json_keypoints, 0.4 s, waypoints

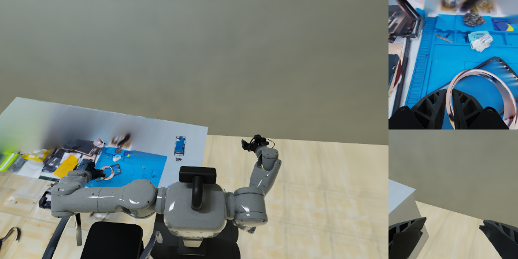R 465 -314 202, 80 19 -57, 26 -96 5, 79. L 273 618 22, 57 -5 -82, -10 -99 0, 6. Camera -191 7 1265, 55 2 -83, 6 -100 2
{"right": {"points": [368.7, -336.3, 269.4, 452.2, -266.0, 199.3, 477.9, -361.3, 203.9]}, "left": {"points": [204.6, 624.8, 120.8, 271.7, 605.3, 22.4, 274.3, 631.3, 22.5]}}

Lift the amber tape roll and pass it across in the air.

{"left": {"points": [206.4, 623.3, 176.3, 273.9, 606.3, 78.0, 276.0, 626.2, 78.1]}}
